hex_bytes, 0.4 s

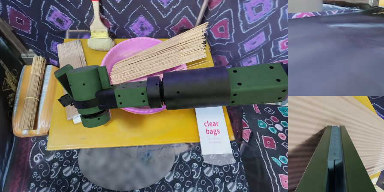R -206 507 256, -45 70 56, -44 -72 54, 0. L -488 183 164, -7 62 78, 5 78 -62, 86. Camera 782, 2 91 41, 100 -2 0

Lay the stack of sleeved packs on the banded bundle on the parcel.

89476B75B800800800FFF800800800800800800009
